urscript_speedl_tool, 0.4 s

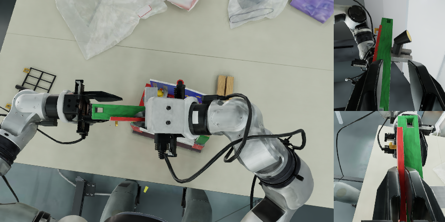R -47 493 108, -87 48 10, 2 -16 99, 6. L -97 538 142, 100 -9 -3, 3 -4 100, 25. Camera 837, 0 97 24, 100 0 0

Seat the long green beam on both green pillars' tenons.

speedl(in_tool([0.000, 0.000, 0.000, 0.01, 0.00, 0.00]), a=5) # right
rq_move(255) # right
speedl(in_tool([0.035, -0.011, -0.048, -0.19, 0.18, -0.61]), a=5) # left
rq_move(69) # left
